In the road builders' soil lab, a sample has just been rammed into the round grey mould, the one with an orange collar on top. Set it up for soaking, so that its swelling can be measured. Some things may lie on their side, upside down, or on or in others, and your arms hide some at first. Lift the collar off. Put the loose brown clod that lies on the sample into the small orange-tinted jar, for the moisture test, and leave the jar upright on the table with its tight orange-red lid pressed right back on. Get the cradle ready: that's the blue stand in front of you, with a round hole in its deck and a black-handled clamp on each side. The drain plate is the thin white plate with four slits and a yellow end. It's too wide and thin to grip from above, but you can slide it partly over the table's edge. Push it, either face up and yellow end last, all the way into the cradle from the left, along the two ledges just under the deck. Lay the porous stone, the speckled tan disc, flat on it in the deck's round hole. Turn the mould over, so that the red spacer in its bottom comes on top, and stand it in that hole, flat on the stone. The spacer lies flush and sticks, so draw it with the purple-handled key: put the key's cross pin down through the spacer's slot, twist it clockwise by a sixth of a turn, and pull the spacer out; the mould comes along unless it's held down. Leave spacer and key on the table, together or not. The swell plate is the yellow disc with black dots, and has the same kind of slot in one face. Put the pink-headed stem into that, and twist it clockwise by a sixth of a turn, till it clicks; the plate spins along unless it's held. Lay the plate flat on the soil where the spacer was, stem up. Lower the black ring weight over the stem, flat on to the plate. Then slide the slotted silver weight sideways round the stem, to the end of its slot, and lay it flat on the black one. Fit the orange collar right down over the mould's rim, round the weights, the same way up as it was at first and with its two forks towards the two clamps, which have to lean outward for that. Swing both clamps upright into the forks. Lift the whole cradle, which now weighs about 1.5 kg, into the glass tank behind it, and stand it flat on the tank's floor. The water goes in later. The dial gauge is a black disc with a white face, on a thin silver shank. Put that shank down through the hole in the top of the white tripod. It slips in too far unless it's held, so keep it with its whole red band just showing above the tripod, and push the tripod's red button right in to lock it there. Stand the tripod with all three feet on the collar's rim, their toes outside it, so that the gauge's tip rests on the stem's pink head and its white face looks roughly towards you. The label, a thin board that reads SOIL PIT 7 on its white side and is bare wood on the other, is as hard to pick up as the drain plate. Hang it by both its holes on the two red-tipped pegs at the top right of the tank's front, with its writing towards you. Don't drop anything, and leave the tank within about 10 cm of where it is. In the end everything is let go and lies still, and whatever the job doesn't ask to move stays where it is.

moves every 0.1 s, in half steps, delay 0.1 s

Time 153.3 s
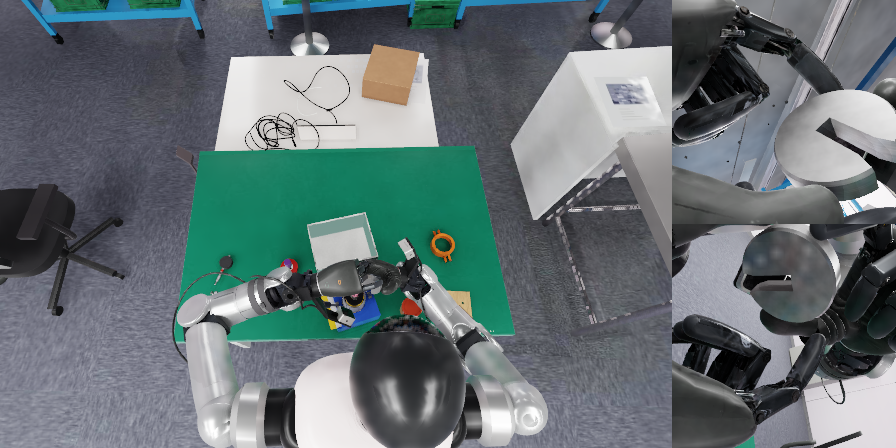C565 R522725312457443430414503550076e596758273 L521724310562553558432573505054e415733289

R522526535
R541544549501510490500 Le494486506
R554554557505518478500 Le494484506
R572566558508526463506
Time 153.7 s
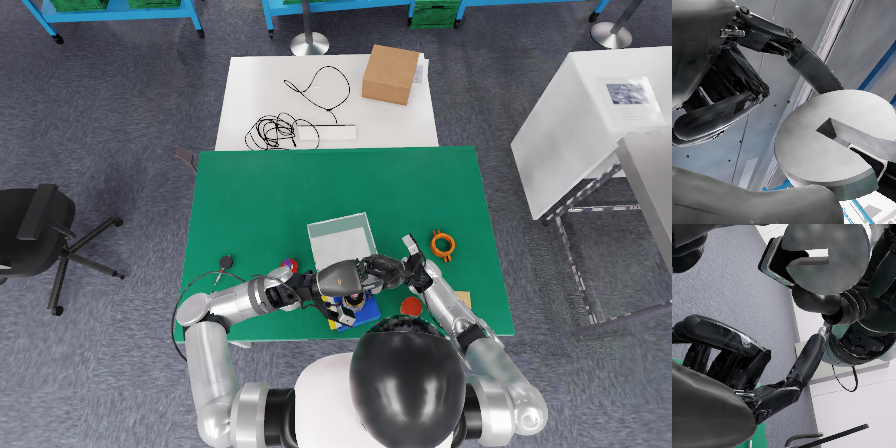C565 R527732319452447430416506553077e598756276 L521724310562553558432573505054e415732290

R580570555511532453506
R586574553511536449506e591482486 L481518523488492501490
R585576549511536449505e583480483 L463536548476484504490
R585576547511532447506 L443550576462478506490
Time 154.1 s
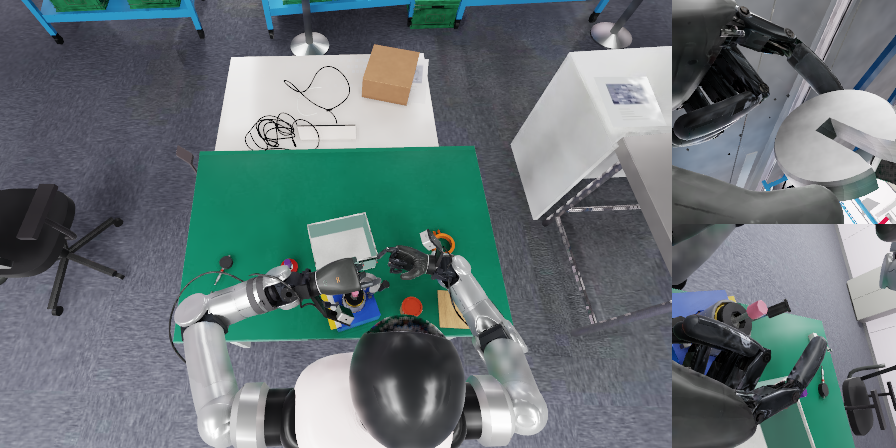C565 R542747330423474441436527572081e612753275 L519726313560557557432573499054e414731289

R585572549511534449505 L434552588454476505490
R583572549511534451505 L432546593448480509490
R583574545511534451500 L436540588441486512490
R581572545511532451506 L454536567441488514490
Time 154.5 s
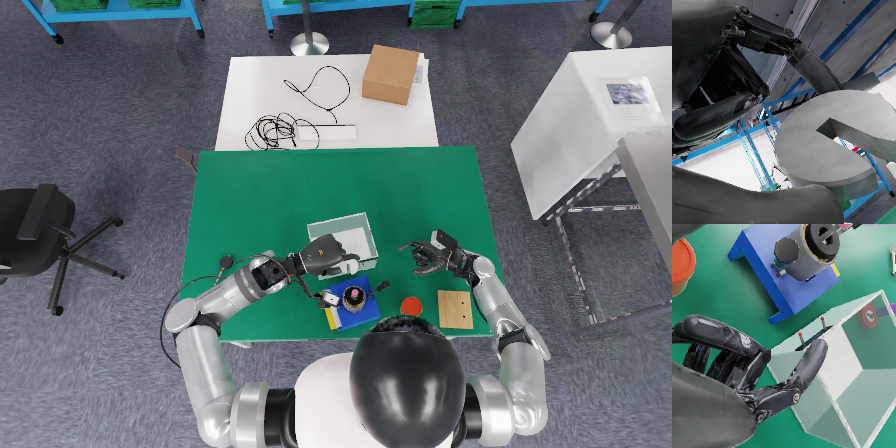C565 R559763341408511461468539586085e623750272 L506737330549578539430562465054e410731287

R581572545511532449505 L469540546443488518490
R579572547511534449506 L493564512447480517490
R579572545511534451505 L507588492449472519490
R577572543511532451505 L520612465453466515490
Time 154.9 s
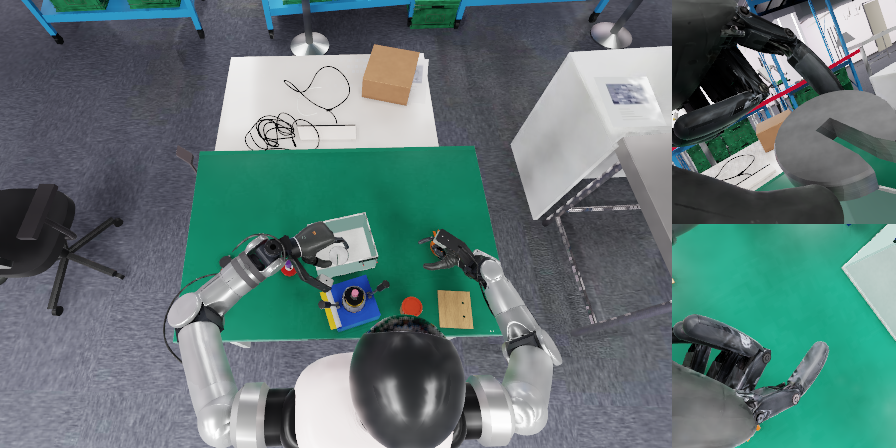C565 R575779351413548486506536593090e628748269 L501748337536593509431532435054e412730289

R577576543511532451500 L526618460463460512490
R577576543509532451506 L525616454468464508490
R573576543509532451505 L525608454472466506490
R565566544511530455505 L518582465480472503490
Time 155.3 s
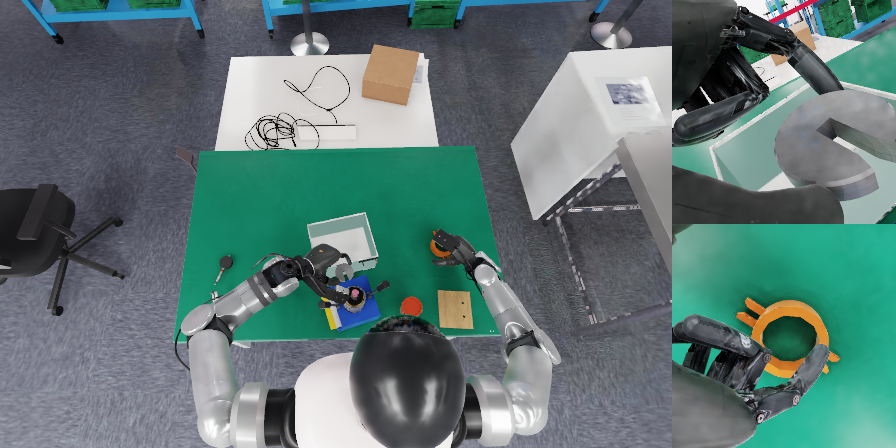C565 R592795361437577510539520590094e627749270 L505771330529596493451508413054e416741283

R559562540509526457500 L514556473488482503490
R542546529506520470500 L507526488494490500490
R527530520505514482500 L502508496
R513516509501506492500
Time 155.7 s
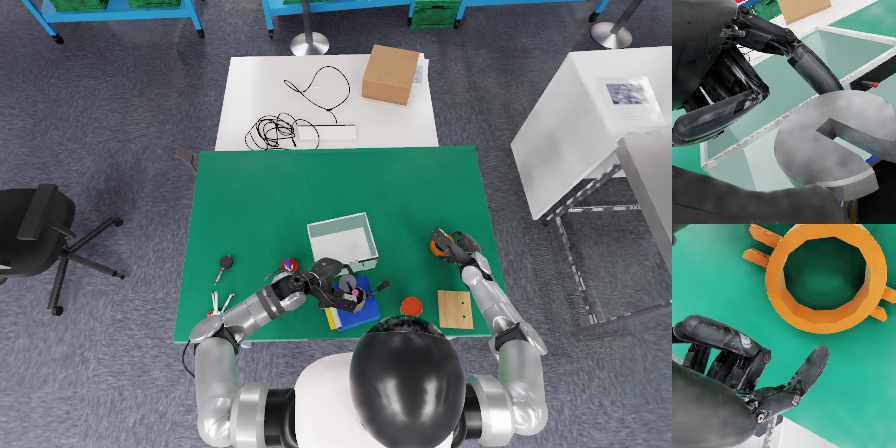C565 R603806368463590524557501582096e621750274 L507781326529595488462500408054e419748278

R502504504
hold
hold
hold
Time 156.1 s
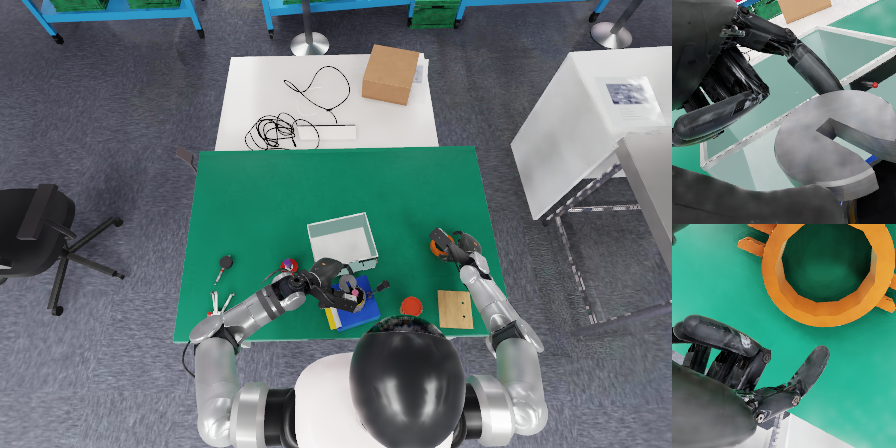C565 R604807369466591525559500581096e619750275 L507780326529595488462500408054e419748278

hold
hold
hold
R494518504 L505498490
R487534509 L511498479
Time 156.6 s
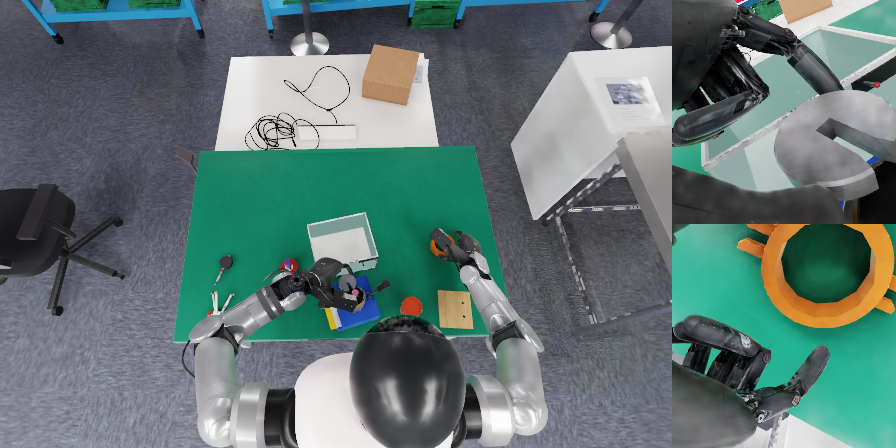C565 R604808369466591525558500581096e618750276 L507780326529595489462500407054e419748278

R481538511 L514500471
R483534513 L514502473
R491518509502502500460 L516502473
R494502504502502500460 L516502471
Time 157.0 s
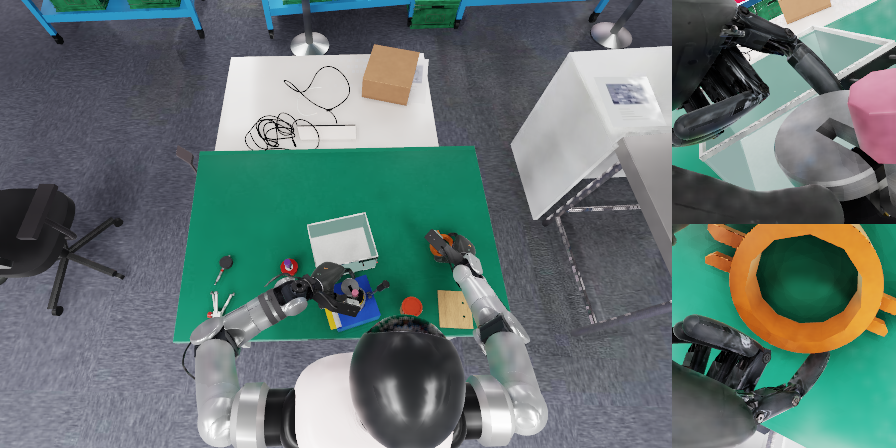C565 R601815371465590525559500581089e611750281 L509780322529595489463500407054e419749276

R500498502500500498460 L516502471
R500500500500500498460 L514500471
R500500500500500500460 L511506479
L507512488
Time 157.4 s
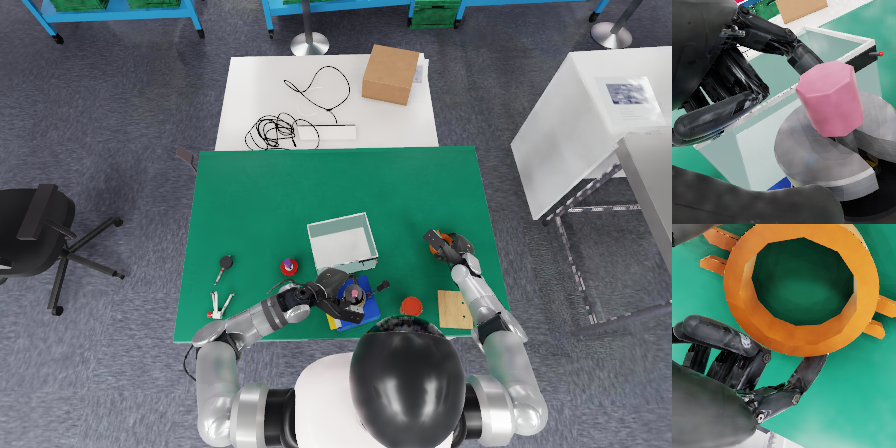C565 R601815371466591525559500581082e610750281 L512781317529595489462500407054e420750274

L504508494
L504502496e507510492
Le507508492
L504500498
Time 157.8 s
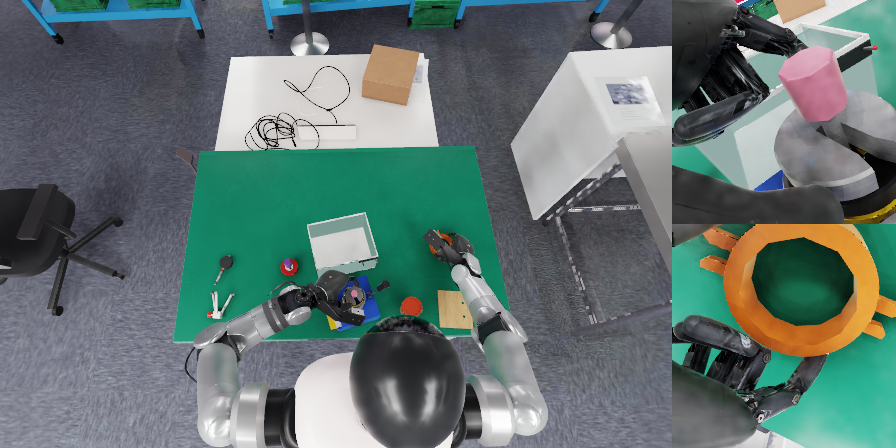C565 R601815371466591525559500581082e610750281 L512782316528595489462500407054e420752273

hold
hold
R498474500 L502500502500500500531
R496448498500498500490 L502500504500500500531
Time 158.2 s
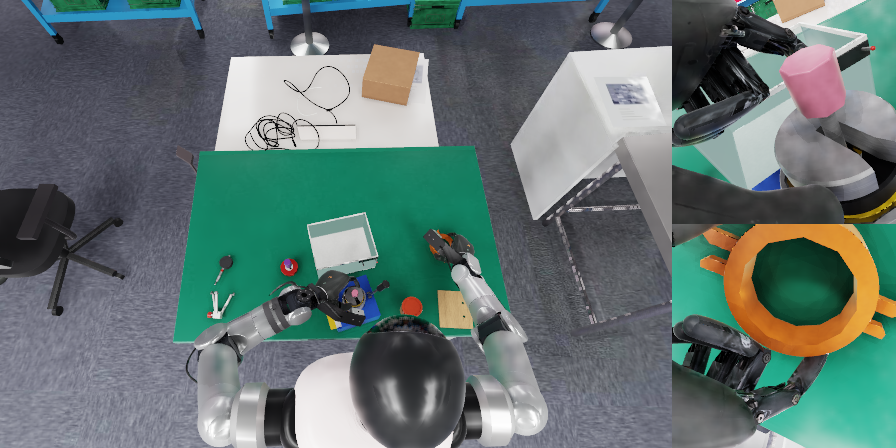C565 R601814371466591525559500581082e611750281 L513782316528595489462500407054e421752273

R466434476502478500490 L502500504500500500524
R437434452500462500490 L500500502502500502506
R420434441498454498490 L500474502
R418428439500452498490 L500448500
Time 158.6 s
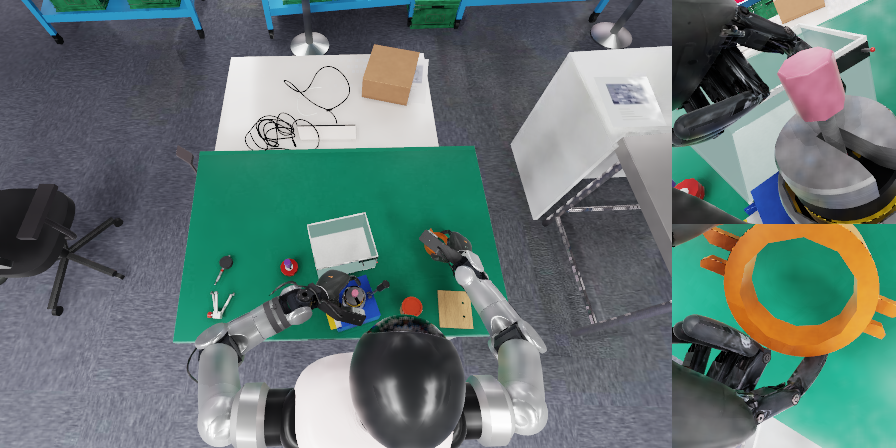C565 R591800365461590518543500590082e622749274 L513781316528595489462500407076e421752273

R416422441500452500490 L492430503504498498500
R418420443500454498490 L482430499508498495500e491502489
R418416447500454498490 L437450486527492484500e438508434
R419412451502454500490 L396472469542486473500
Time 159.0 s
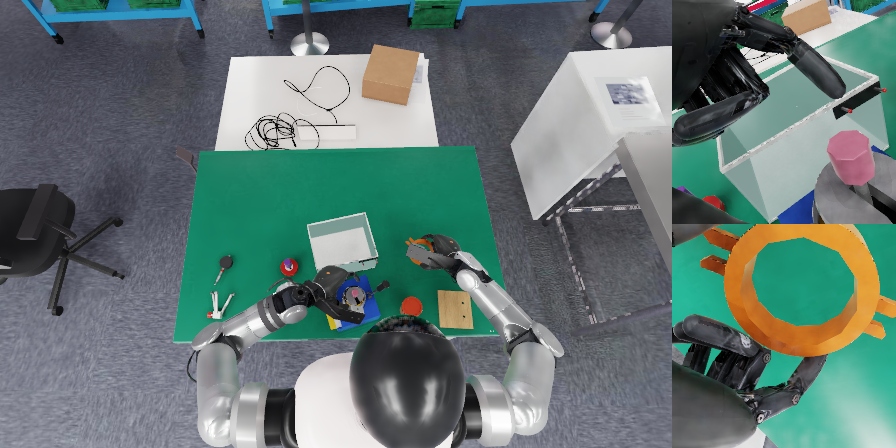C565 R573785353458591503510501599082e629746272 L510767316532595496464509407076e417751271

R419414451502454500490e497486522 L369498456544484475500
R417416449500454500490e488488531 L371500454544484473500
R406418448500452502490 L383532457541486477500
R404422446502450502490 L397560460535488482500
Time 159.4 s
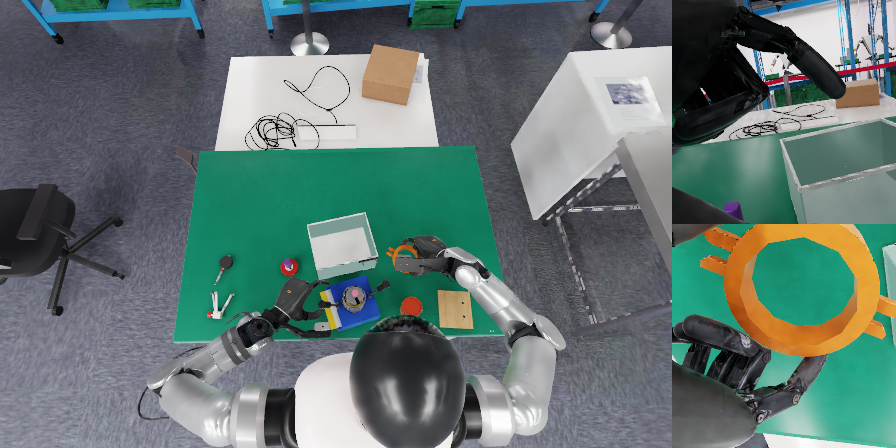C565 R556768342459591488476502597082e628742278 L487763309551580533480548415076e397747248

R400434440502448502490 L428564473519490489500
R396446439502444500490 L455554483510494493500e513514451
R390472435502442500490 L480526493506496496500e518518465
R386492435500442502490 L494514496
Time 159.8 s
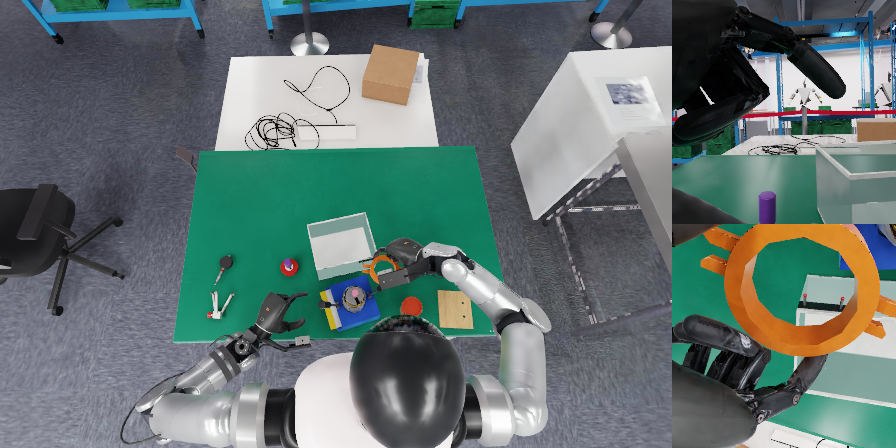C565 R535756329467590473441502581082e619739288 L474773305555569548489562422076e394746236

R400524440498448500490
R413542449500454500490
R452558469500474498490 Le511510481
R481560489500492500490 Le515512477
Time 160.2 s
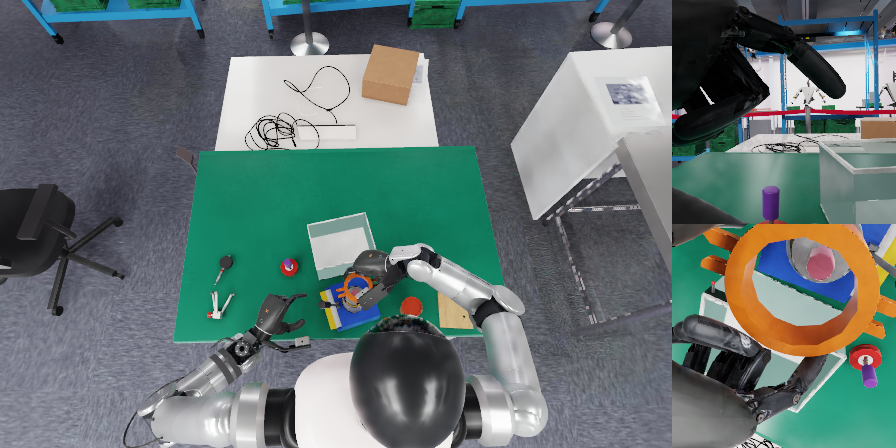C565 R517762318477590464417501556082e606738295 L473773304555568548490562422076e395747233

R498558498
R500552496
R500528498
R500512498 Le509508485
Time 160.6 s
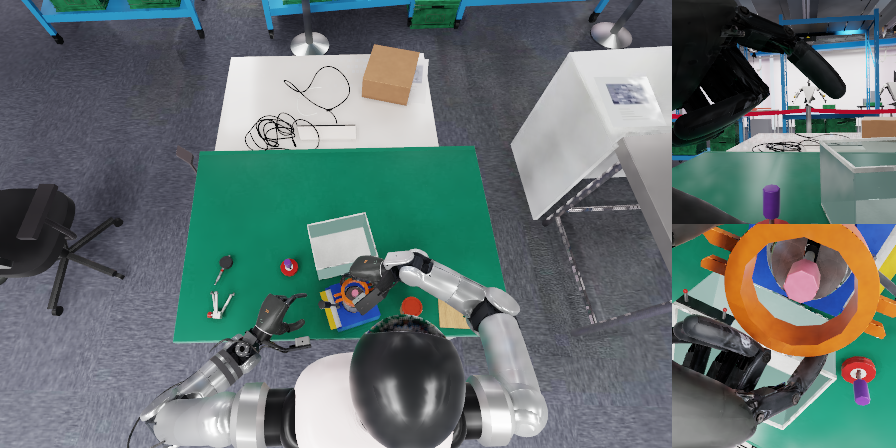C565 R515771317478590464416501554082e604740294 L473774304555568548491562422076e396748231

Le509508487
hold
hold
hold
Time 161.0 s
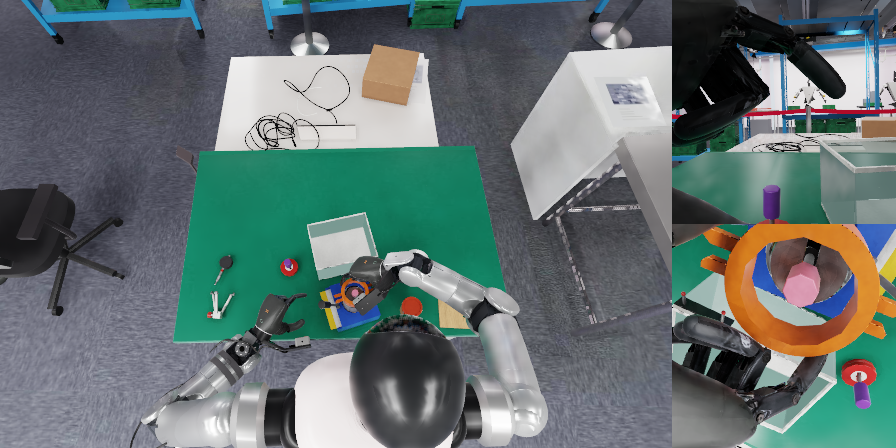C565 R515772317478590463416501554082e604740293 L473774304555568548491562422076e397749230

R500512498500502498490
R502522498
R502524498
R500520498
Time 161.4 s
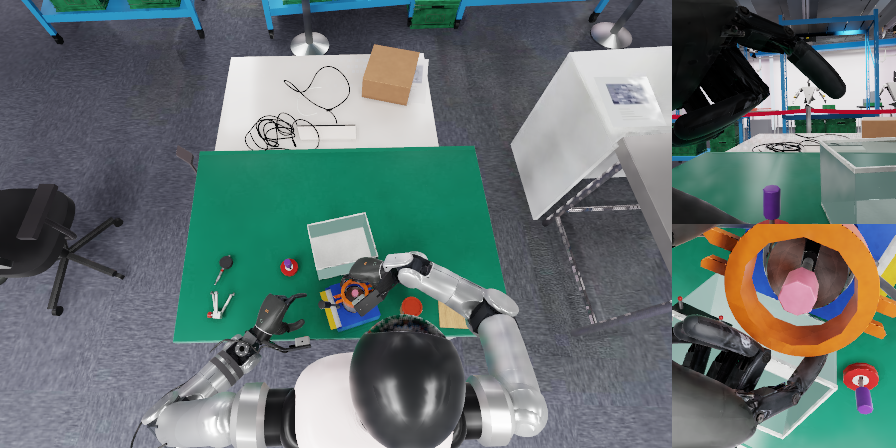C565 R515775317478591464417502555082e604741293 L473774304555568548491562422076e398749230

R500520500
R500522500
R500522500
R500522498
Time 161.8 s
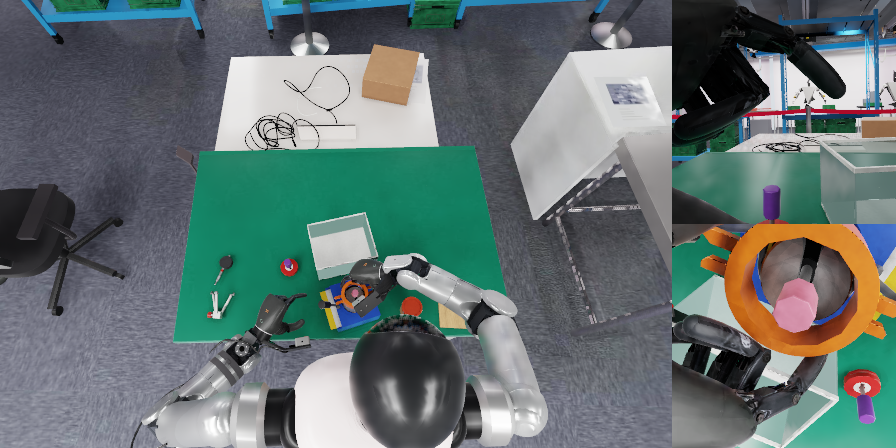C565 R516779317478591464417502555082e603742292 L473774304555568548491562422076e398749230

R500520498
R500518498
R500510500
hold
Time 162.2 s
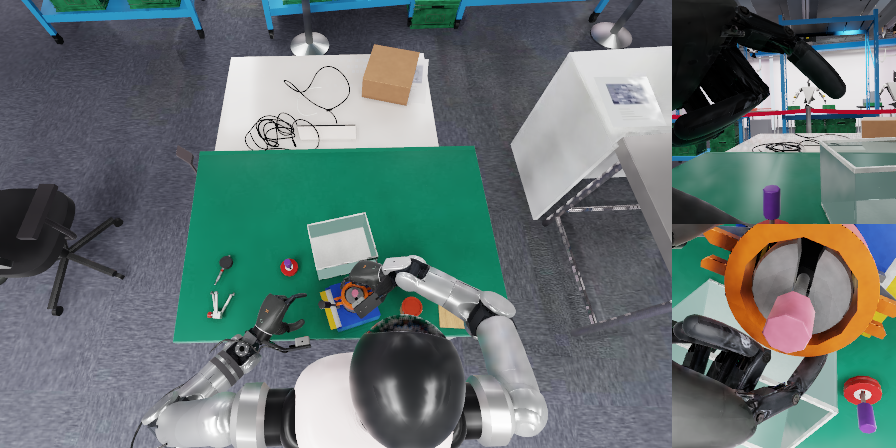C565 R516783317478590463417502555082e603743292 L473774304555568548491562422076e398749230

Re498508494
Re498508494
hold
hold
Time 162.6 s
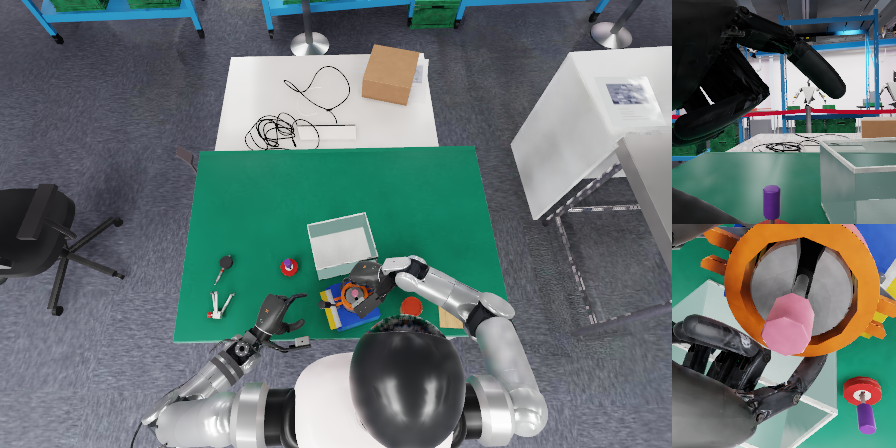C565 R515783317478590463417502555082e602744291 L473774304555568548491562422076e398749230

hold
R496500502502500498523 L516502501500502500485
R494500504500500500523 L534506500500502500485
R496500504500500500517 L546508499500500500477
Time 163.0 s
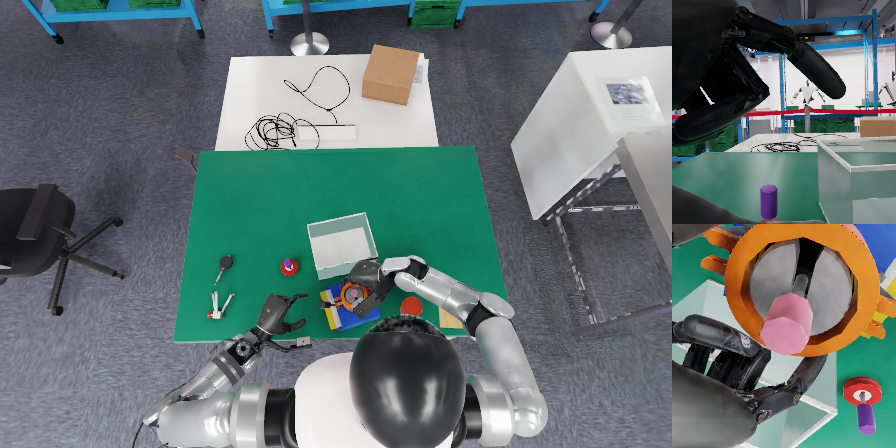C565 R515783317478591463417502555088e602744291 L475774304555569548490562422070e399750230

R498498504500500500505 L546510501500500500484e544532491
R498472502 L540508501500500500493e541530489
R500448500 L532506502
R500432504504502502500 L518504501
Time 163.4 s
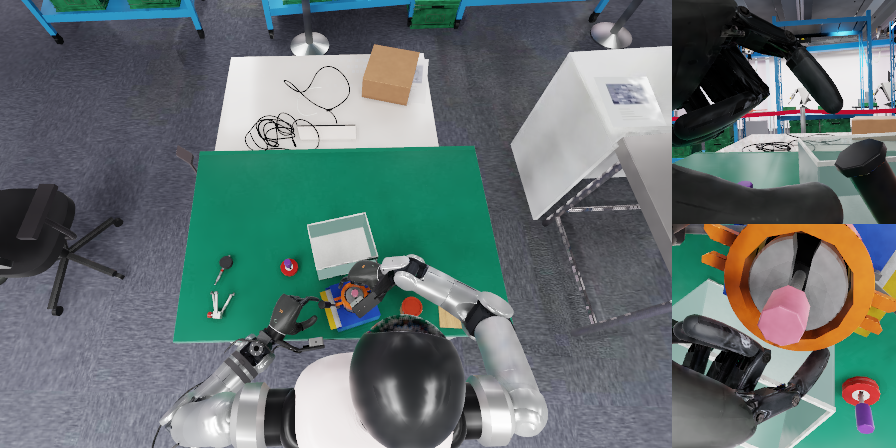C565 R515780317479590462416503555096e602743291 L484776304555569548489562423048e406755229

R504430506 L506502500
R537458508523512513485
R567486514542522523485
R590520504544528525475
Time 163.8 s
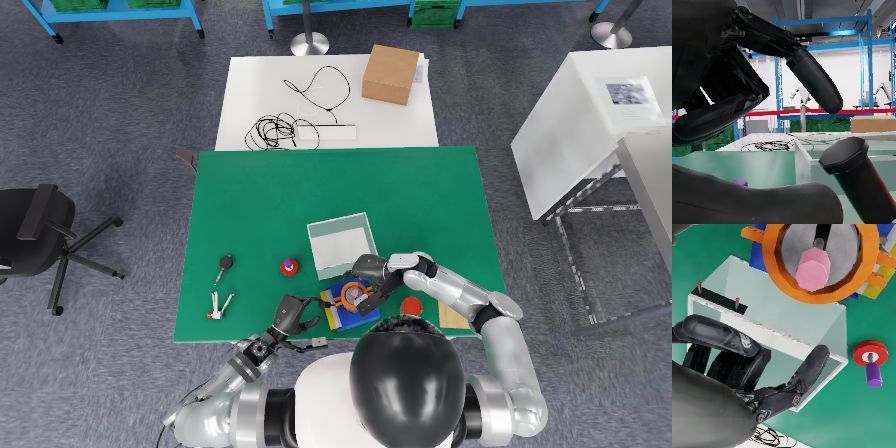C565 R518769319470592476420490560089e609743289 L485776304555569548490562422048e408757229

R592524504546530527483 Le511506491
R588528500542528525478 Le511506489
R582528501540526524486
R562524498529518518492
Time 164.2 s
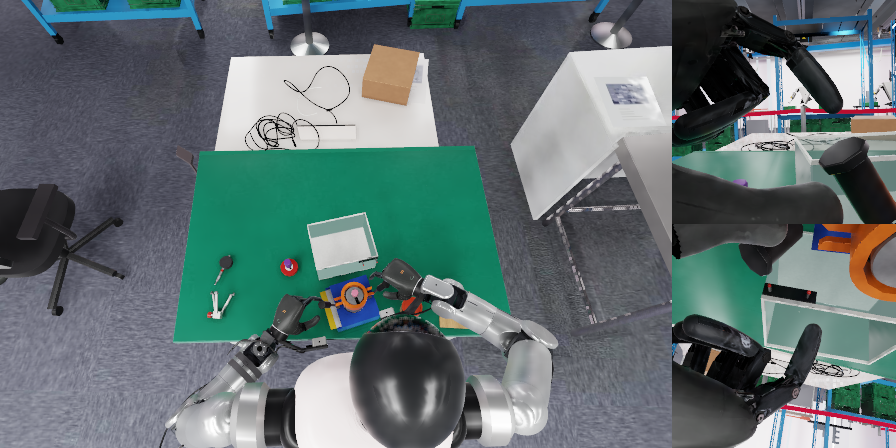C565 R535772321451586516439453564053e628747272 L485776304555569548490562422048e409757228

R546520497517512511500
R524510500508508505500
R510506499e499506484
hold
